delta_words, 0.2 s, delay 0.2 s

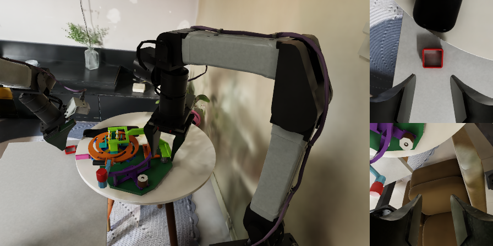R -7 398 474, 0 100 2, 96 0 -27, 41. L -345 562 682, 44 87 22, 44 1 -90, 51. Camera 560, 6 55 83, 99 -11 0

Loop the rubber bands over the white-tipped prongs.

R open 1 L right 9 down 18 away 5 tipaway 0 open 1
